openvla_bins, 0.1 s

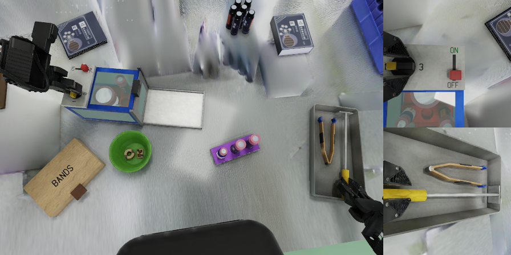R 549 192 772, 10 -46 88, 99 13 -4, 20. L -385 -122 706, -6 8 99, 99 10 6, 30. Camera 830, 0 -27 -96

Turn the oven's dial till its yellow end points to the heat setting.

128 129 130 128 128 128 0 129 128 128 128 128 128 25
